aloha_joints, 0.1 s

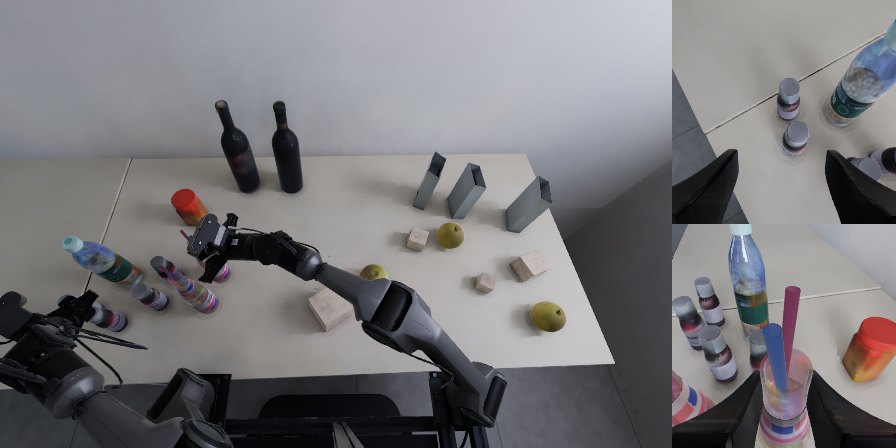R joints 58 140 -124 47 24 -53, 306 308 193, 21 87 -44, 97 -22 1, 29. L joints 60 52 -41 0 45 2, 124 515 237, 34 55 -76, 85 -52 0, 64. Camera -3 9 861, 48 -3 -88, -1 -100 2
[1.045, 0.902, -0.723, -0.007, 0.784, 0.031, 0.64, 1.007, 2.442, -2.158, 0.824, 0.412, -0.930, 0.30]

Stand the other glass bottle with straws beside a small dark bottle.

[1.045, 0.902, -0.723, -0.007, 0.784, 0.031, 0.65, 1.007, 2.446, -2.166, 0.819, 0.430, -0.920, 0.00]
